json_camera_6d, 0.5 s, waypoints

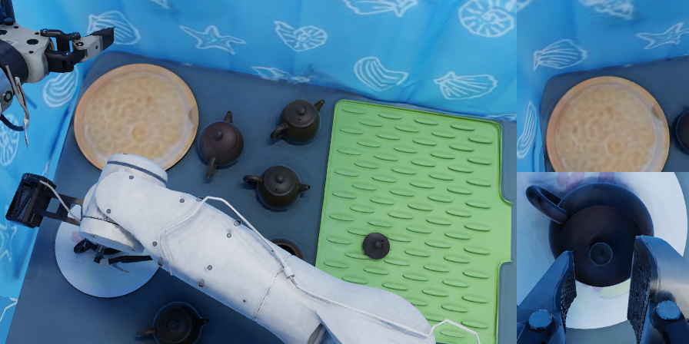R -250 76 847, -41 16 90, 26 -92 29, 30. L -240 -189 671, 30 -62 72, 95 29 -14, 120. Camera 920, 0 -30 -95
{"right": {"position": [-0.250, 0.076, 0.847], "rotation": [-0.873, -0.354, -0.337, 0.263, -0.921, 0.287], "gripper": 0.030}, "left": {"position": [-0.240, -0.189, 0.671], "rotation": [0.121, -0.726, -0.677, 0.946, 0.290, -0.142], "gripper": 0.120}}

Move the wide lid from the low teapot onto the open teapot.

{"right": {"position": [-0.250, 0.081, 0.861], "rotation": [-0.873, -0.353, -0.336, 0.261, -0.921, 0.290], "gripper": 0.024}, "left": {"position": [-0.240, -0.189, 0.671], "rotation": [0.120, -0.726, -0.677, 0.947, 0.289, -0.143], "gripper": 0.120}}
